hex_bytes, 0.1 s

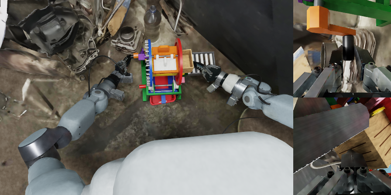R 202 967 371, -77 25 59, -63 -48 -61, 0. L -83 1099 449, 45 32 83, 4 93 -37, 16. Camera 1194, 0 98 22, 100 0 0

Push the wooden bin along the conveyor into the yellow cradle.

80380D813800800800FFF800800800800800800FFF
